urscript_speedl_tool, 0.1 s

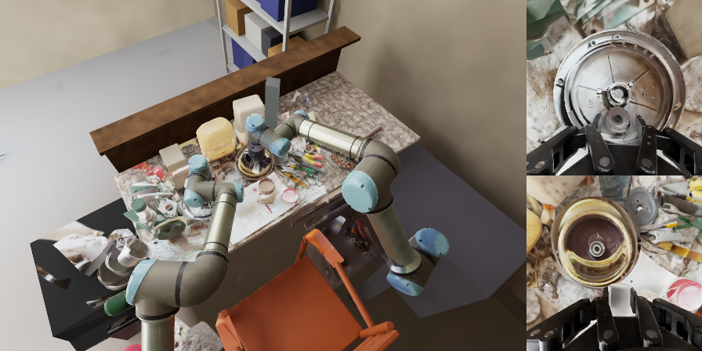R -30 1149 792, 0 100 -1, 94 -1 -35, 34. L -249 1227 654, 1 100 1, 4 -1 100, 57. Camera 1267, 0 84 55, 100 0 0

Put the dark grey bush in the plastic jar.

speedl(in_tool([-0.145, 0.184, -0.117, -0.02, -0.01, 0.30]), a=5) # right
rq_move(255) # right
speedl(in_tool([0.000, -0.005, 0.009, 0.00, 0.00, 0.00]), a=5) # left
rq_move(91) # left
